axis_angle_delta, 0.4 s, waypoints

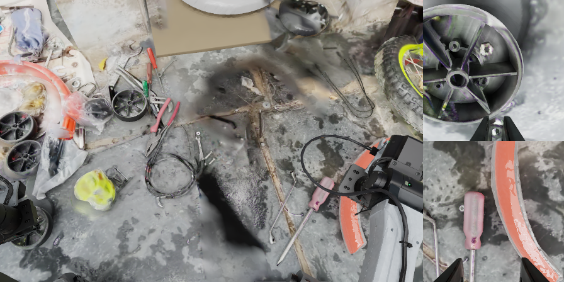R 233 -386 172, 29 -18 -94, -54 -84 0, 42. L 166 400 72, -2 -6 -100, 43 -90 4, 11. Camera 51 -50 859, 40 0 -91, -1 -100 0

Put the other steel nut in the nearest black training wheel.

right position: 0.0 0.0 0.0; rotation: 0.03 0.64 -0.76 0.1; gripper: 4.3
left position: -1.7 1.4 0.2; rotation: 0.93 -0.36 -0.09 3.2; gripper: 0.0
